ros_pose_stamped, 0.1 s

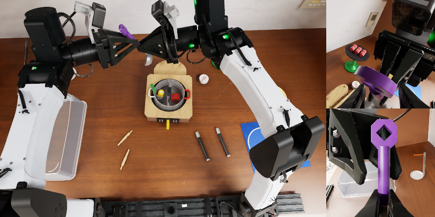R 416 66 354, -1 98 -18, 98 -3 -21, 11. L 415 92 377, 36 -92 -16, -80 -39 46, 34. Camera 67 26 796, 36 -1 -93, -4 -100 0
right_pose: {position: {x: 0.4157, y: 0.0665, z: 0.3544}, orientation: {x: -0.596, y: -0.485, z: -0.399, w: 0.500}}
right_gripper: {position: 0.0109}
left_pose: {position: {x: 0.4145, y: 0.0923, z: 0.3772}, orientation: {x: 0.714, y: -0.267, z: 0.432, w: 0.481}}
left_gripper: {position: 0.0335}

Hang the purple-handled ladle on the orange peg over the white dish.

right_pose: {position: {x: 0.4156, y: 0.0664, z: 0.3543}, orientation: {x: -0.597, y: -0.485, z: -0.398, w: 0.500}}
right_gripper: {position: 0.0000}
left_pose: {position: {x: 0.4166, y: 0.0931, z: 0.3744}, orientation: {x: 0.717, y: -0.261, z: 0.431, w: 0.481}}
left_gripper: {position: 0.0325}
